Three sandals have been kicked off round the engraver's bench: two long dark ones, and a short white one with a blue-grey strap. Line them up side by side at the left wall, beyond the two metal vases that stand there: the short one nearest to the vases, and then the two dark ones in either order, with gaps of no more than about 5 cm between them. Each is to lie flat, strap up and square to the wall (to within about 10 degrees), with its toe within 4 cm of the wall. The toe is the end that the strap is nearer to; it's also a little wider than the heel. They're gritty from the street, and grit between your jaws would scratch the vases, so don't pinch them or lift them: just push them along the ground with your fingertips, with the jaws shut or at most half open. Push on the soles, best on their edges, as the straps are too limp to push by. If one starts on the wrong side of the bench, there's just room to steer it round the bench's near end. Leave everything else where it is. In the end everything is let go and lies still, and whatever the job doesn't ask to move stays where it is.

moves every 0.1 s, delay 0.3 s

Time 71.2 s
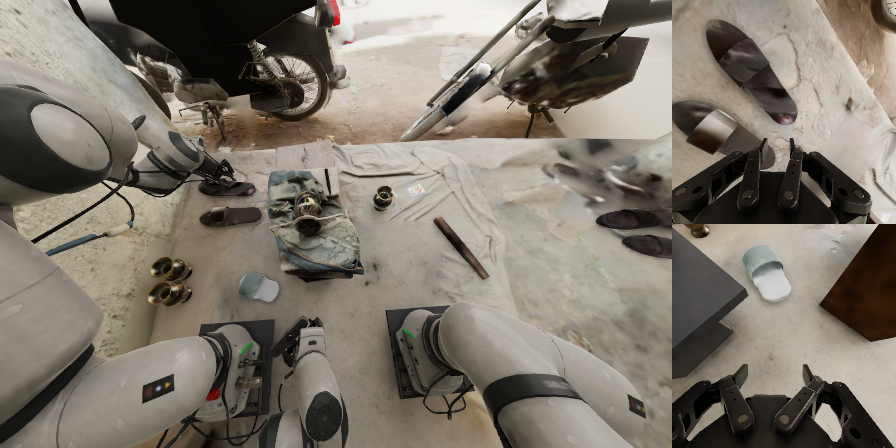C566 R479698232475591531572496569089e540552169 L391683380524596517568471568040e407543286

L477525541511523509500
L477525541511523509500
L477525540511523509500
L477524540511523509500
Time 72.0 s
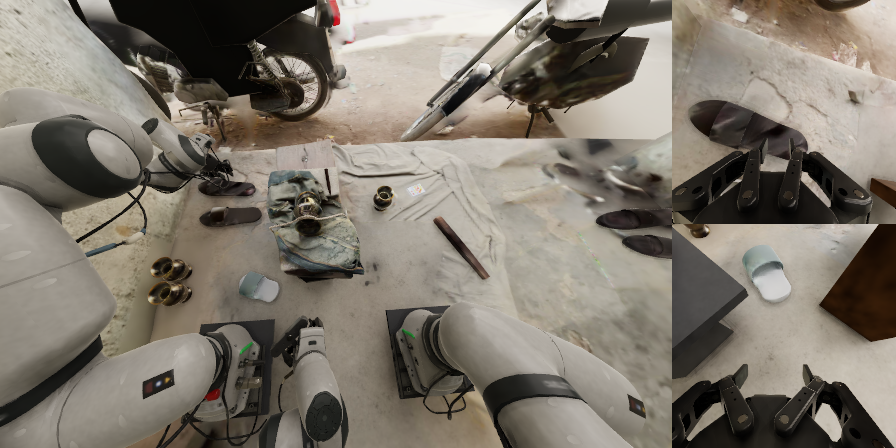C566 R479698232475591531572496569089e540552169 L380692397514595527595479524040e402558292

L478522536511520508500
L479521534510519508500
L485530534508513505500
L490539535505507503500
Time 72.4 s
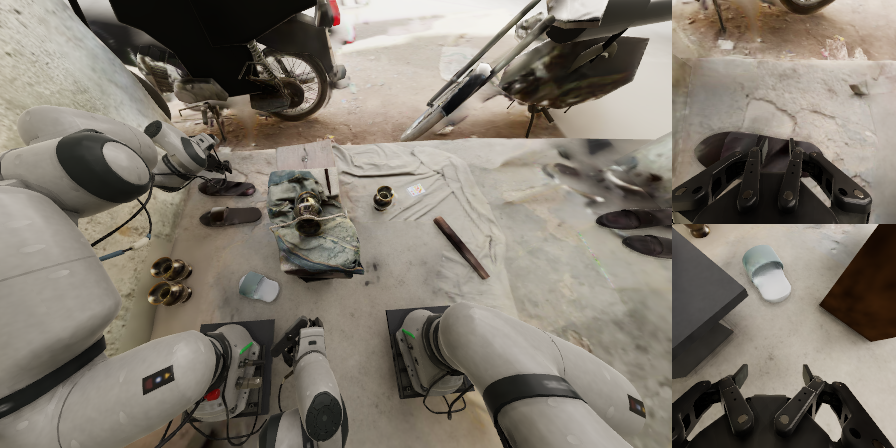C566 R479698232475591531572496569089e540552169 L375695405511594533599488500040e399567294

L494541532504503501500
L492545528
L488546525
L487539512
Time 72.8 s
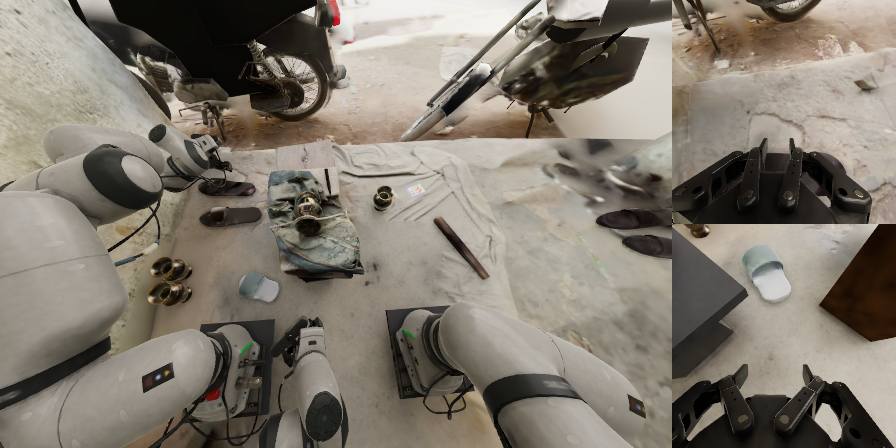C566 R479698232475591531572496569089e540552169 L372700412510592537599495486040e397577295

L488532500
L490523485
L491514477
L490509470499500499500
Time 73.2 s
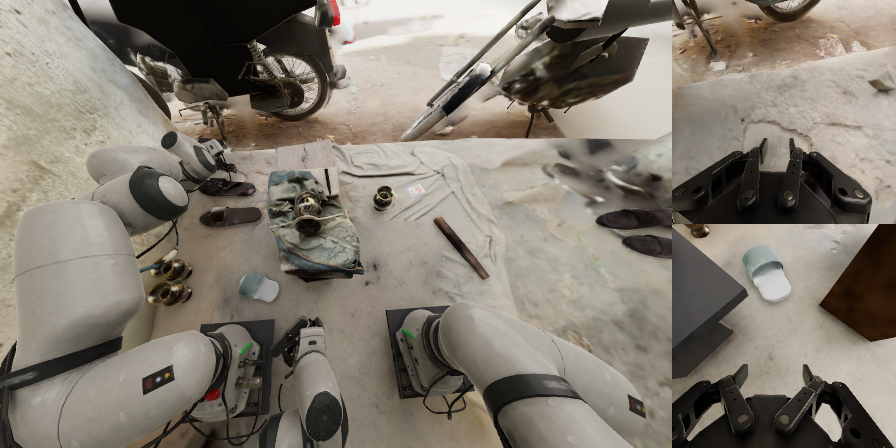C566 R479698232475591531572496569089e540552169 L372710417511592539599495485040e398591296

L491505464
L491502463496498499500
L491499465494497499500
L491499462492495499500
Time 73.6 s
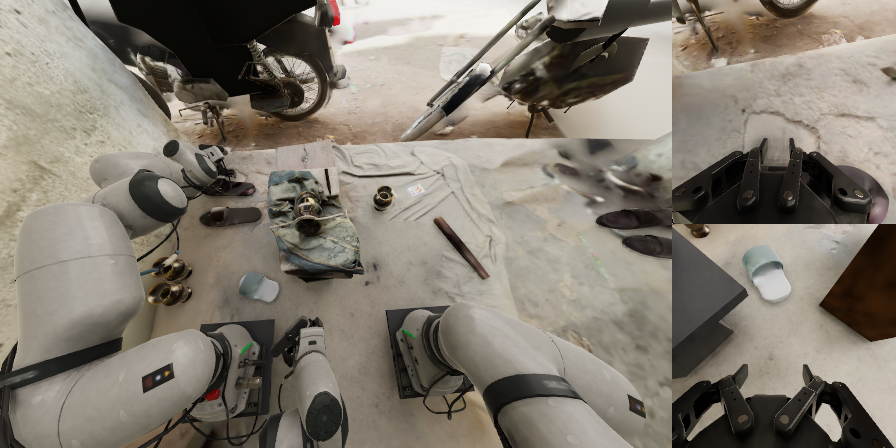C566 R479698232475591531572496569089e540552169 L369715413509592539599496485040e397592295

L489501456490492499500
L487503455491491499500
L488503458492491499500
L493503469494492499500
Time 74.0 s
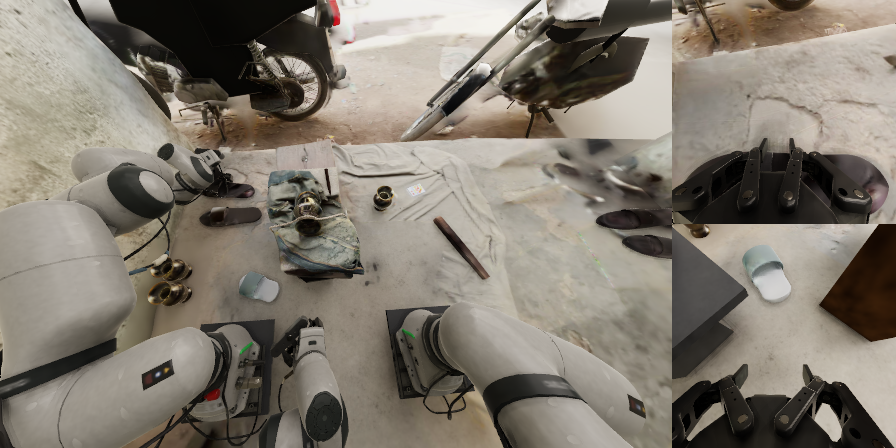C566 R479698232475591531572496569089e540552169 L367715406508593536599496487040e394586294

L497503479496494499500
L499500497497496499500
L500498512497497499500
L503490517497497498500
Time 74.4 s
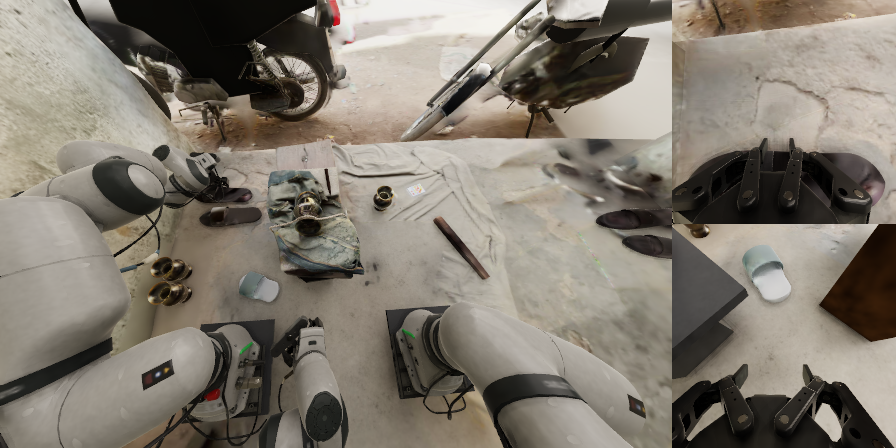C566 R479698232475591531572496569089e540552169 L363714398506595532600496493040e394581294

L505483519497497498500
L503469506498497498500
L500457491497498498500
L498449468497498498500
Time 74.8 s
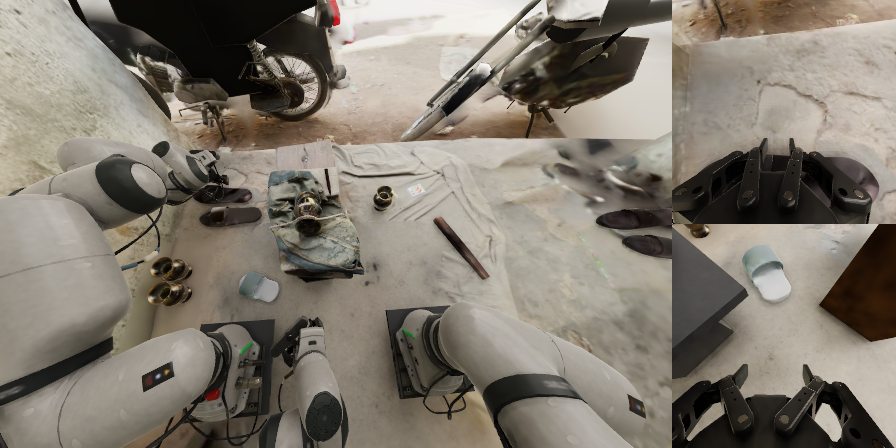C566 R479698232475591531572496569089e540552169 L364712401506595531600496494040e395579294

L498445448496498498500
L500463441496498497500
L503481443496499497500
L507497452497499497500
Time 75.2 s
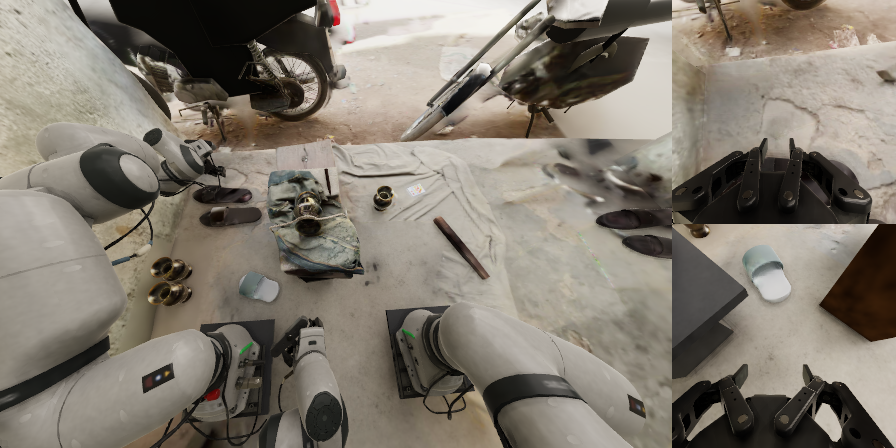C566 R479698232475591531572496569089e540552169 L364700403504594533600497495040e396571293

L508505463
L508507473
L507505480
L505503485
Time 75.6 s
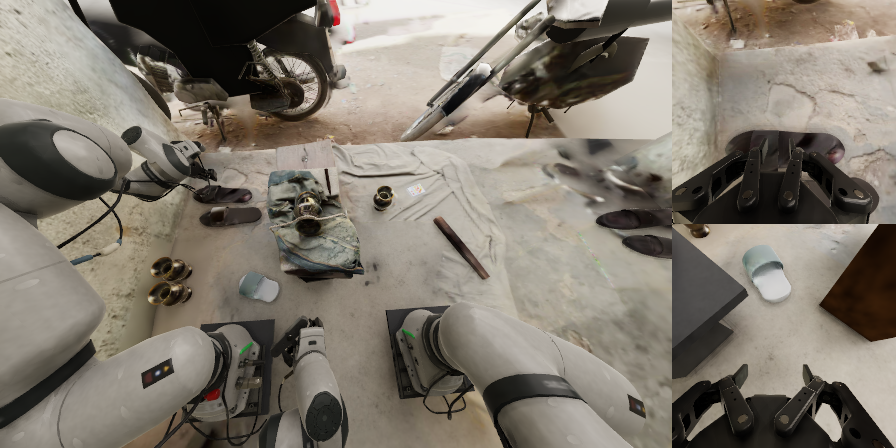C566 R479698232475591531572496569089e540552169 L362692389505596529600496497040e394557288

L504501488
L504501489
L503501489
L503500491
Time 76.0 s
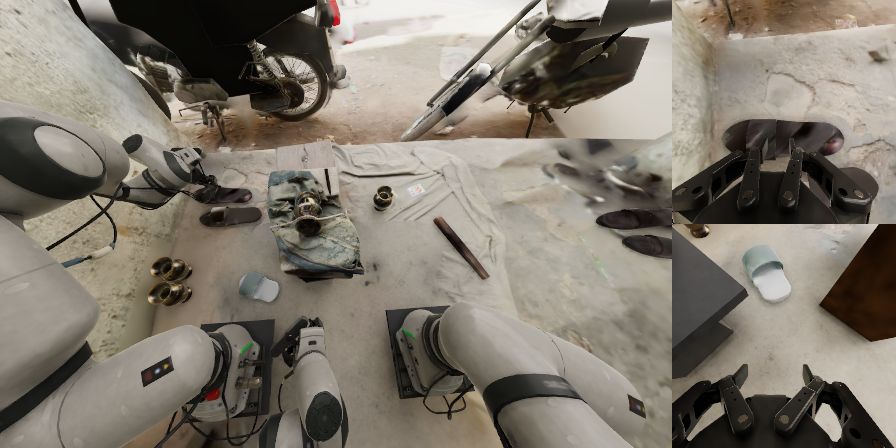C566 R479698232475591531572496569089e540552169 L363694383505596528600496497040e394555287

L503500494
L504499497
L504499499
L504499500
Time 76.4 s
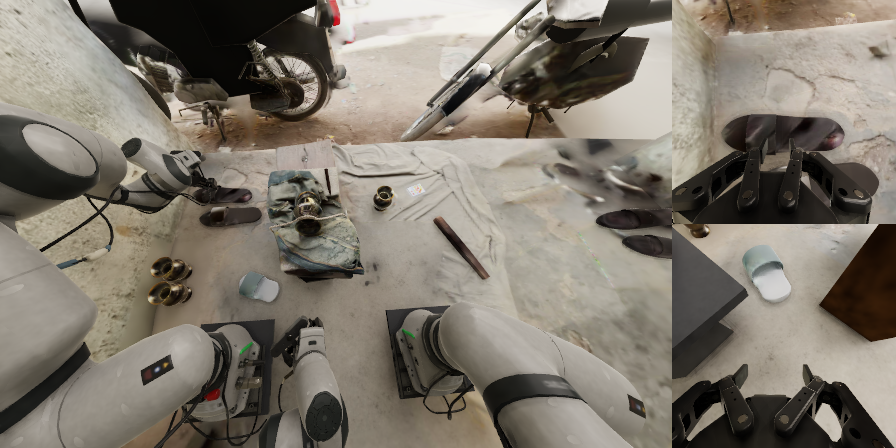C566 R479698232475591531572496569089e540552169 L363695381505596528600496497040e393554286

L503499500
L503499500
hold
hold
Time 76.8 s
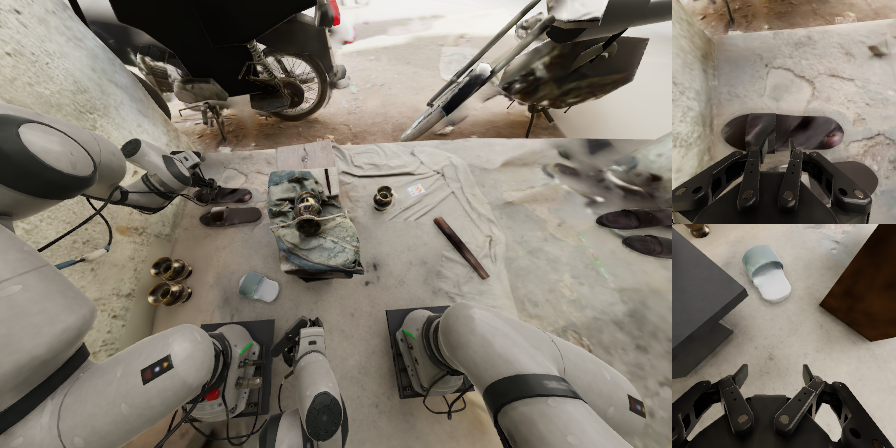C566 R479698232475591531572496569089e540552169 L363695380505596528600496497040e393553285

hold
hold
hold
hold
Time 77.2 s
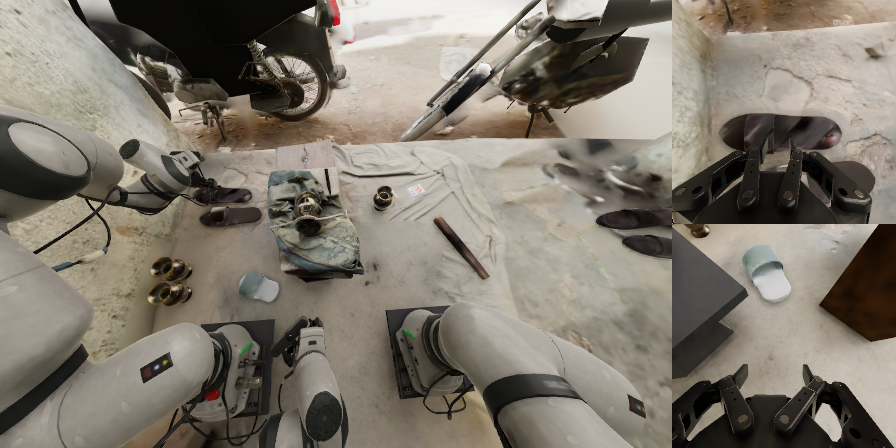C566 R479698232475591531572496569089e540552169 L364695380506595529600494497040e392553285

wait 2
L508496497498493498500
L518492493495486495500
L526488489492480492500
L531486486490477491500
L532486484488475491500
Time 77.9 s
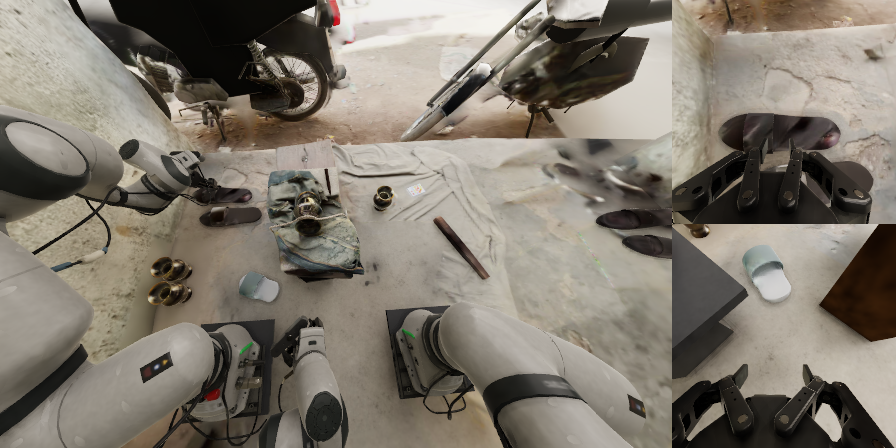C566 R479698232475591531572496569089e540552169 L365695380507595529600493500040e392552285

L532486482488474492500
L532488481488474493500
L532489481488474493500
L532491481488473494500
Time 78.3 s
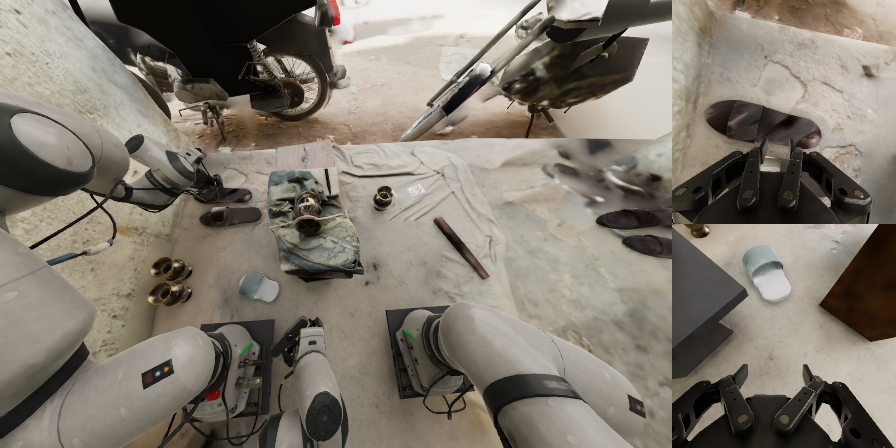C566 R479698232475591531572496569089e540552169 L374692378510596525596485522040e398548285

L532492482488473494500
L532494482489473495500
L533495483489473495500
L533497483489472496500
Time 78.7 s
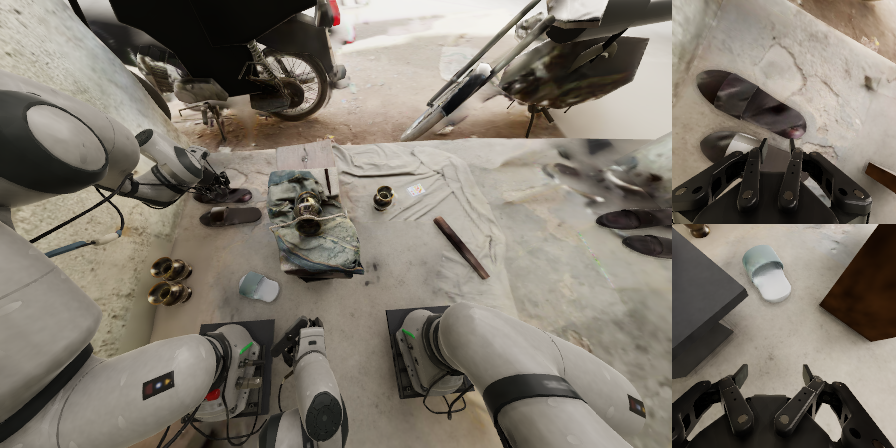C566 R479698232475591531572496569089e540552169 L384689373512598518586481547040e406543285

L533497483489472497500
L534499484490472498500
L534500484490472498500
L535502484490472498500
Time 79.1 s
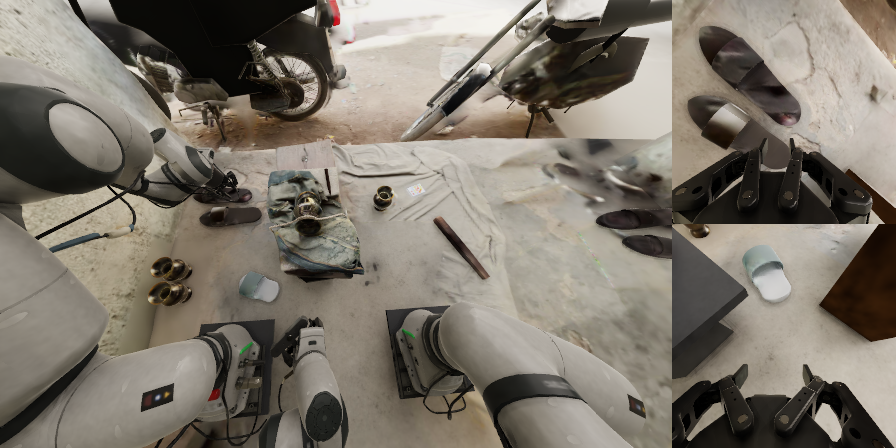C566 R479698232475591531572496569089e540552169 L395689369513598512570482569040e414540286

L534503485491472499500
L534504485491472499500
L534505486492472500500
L534507487492472501500
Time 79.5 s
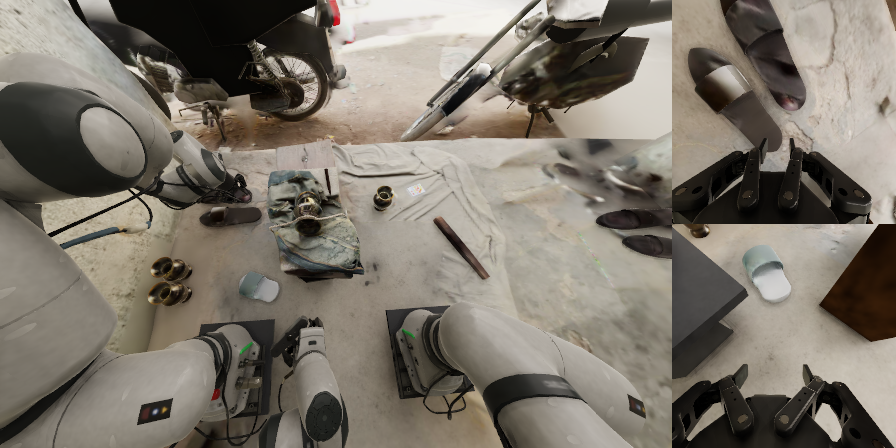C566 R479698232475591531572496569089e540552169 L406690364513599507548487587040e422539286

L531508488493474501500
L522506493495480502500
L517506496496483502500
L513507498497484503500
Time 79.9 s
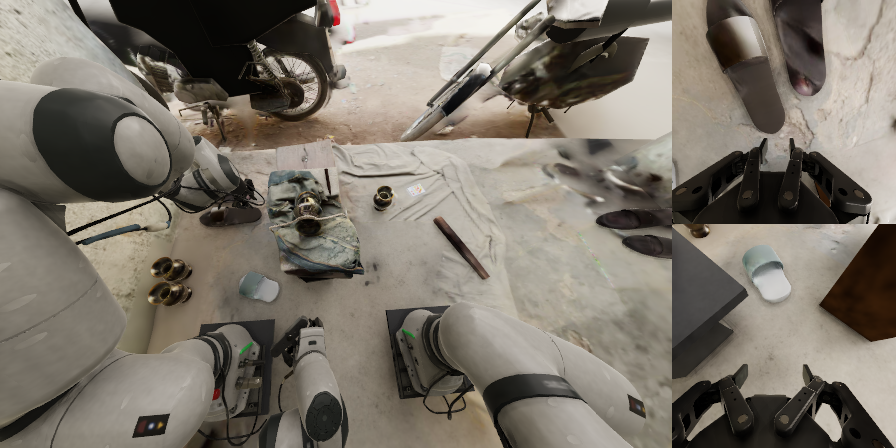C566 R479698232475591531572496569089e540552169 L417693359513599503522494597040e429538286

L511508500498485503500
L507507502498489503500
L503509505499493503500
L498512508500496503500
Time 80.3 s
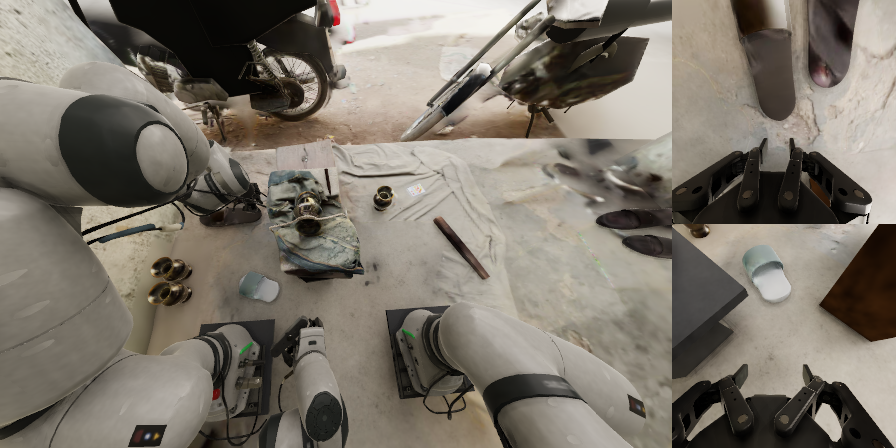C566 R479698232475591531572496569089e540552169 L424695355513599500505499600040e434538286

L496514509501497503500
L496516510501497503500
L497516510501498503500
L499516511
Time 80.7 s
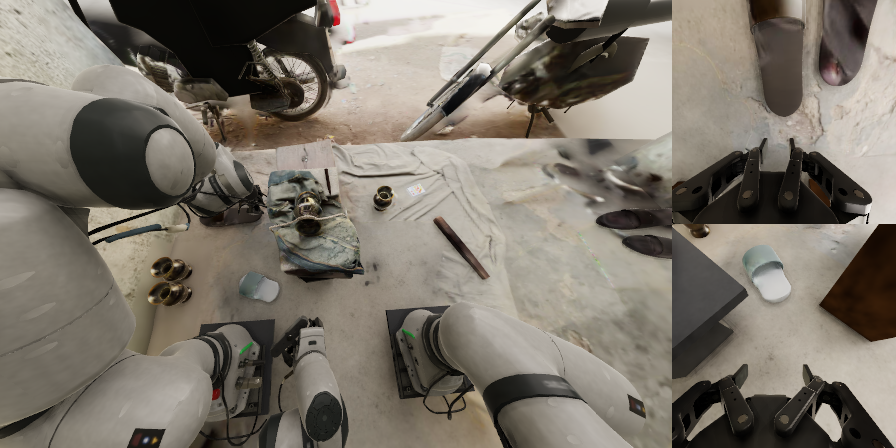C566 R479698232475591531572496569089e540552169 L426696354513599499499501600040e436539286

L500514513
L501511514
L501509515
L501507516
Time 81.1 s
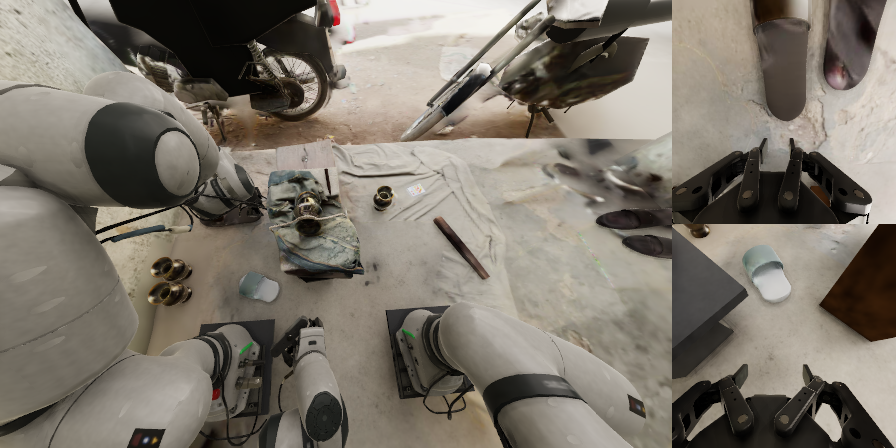C566 R479698232475591531572496569089e540552169 L425699352512599499498501600040e436540287

L501507516
L501507516
L501507514
L501506509
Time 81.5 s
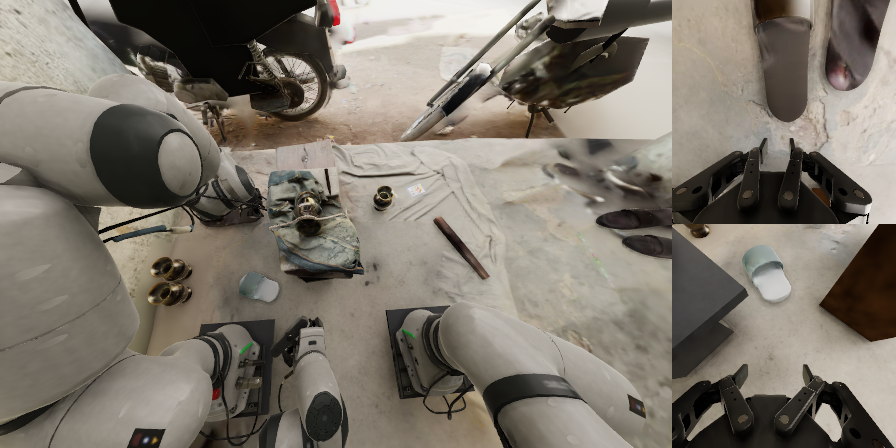C566 R479698232475591531572496569089e540552169 L425700352511599499498501600040e436541288

L501504505
L500501502
hold
hold
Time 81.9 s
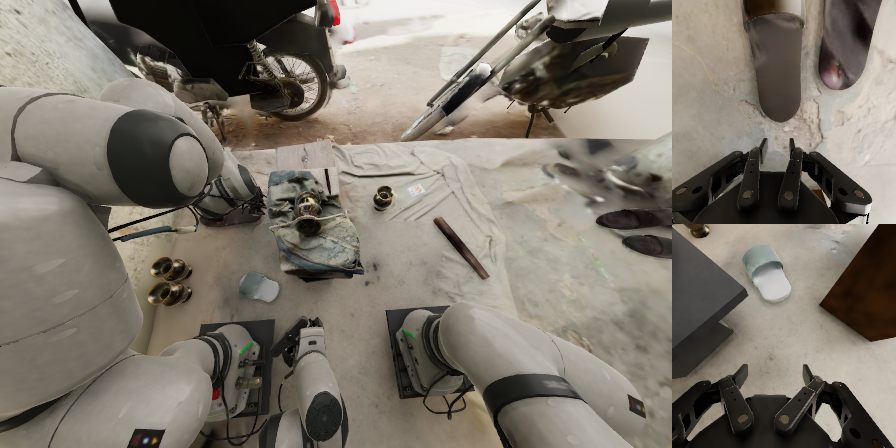C566 R479698232475591531572496569089e540552169 L425701355511599500497500600040e436543289

hold
L502514502500499499500
L505528504500498498500
L506532504500498498500
L502531503
L498526503
L489516503
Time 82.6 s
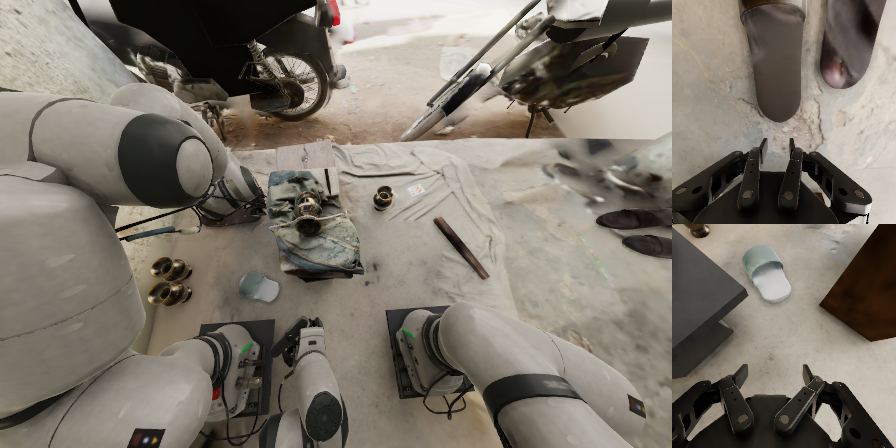C566 R479698232475591531572496569089e540552169 L427705356511599500496500600040e437546290

L481509502
L474504501
L470501500
L471500498500503498500
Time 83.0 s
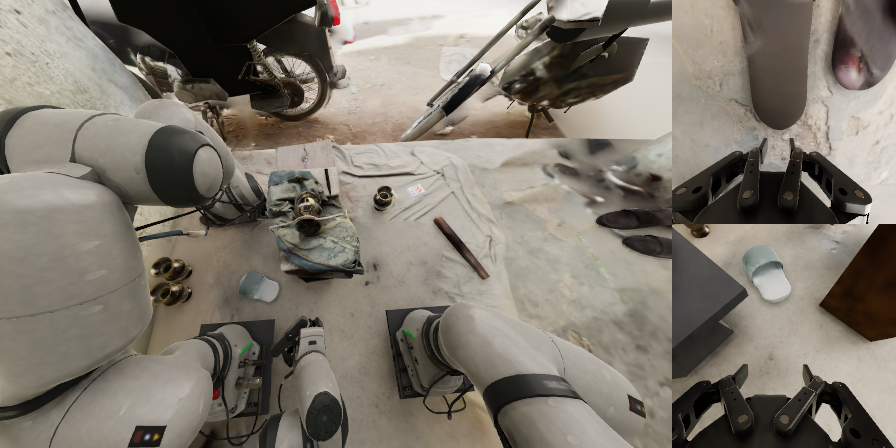C566 R479698232475591531572496569089e540552169 L426712356511599500494501600040e435552294

L474501497500504499500
L471501496500506499500
L467502495500506499500
L472502495499506499500
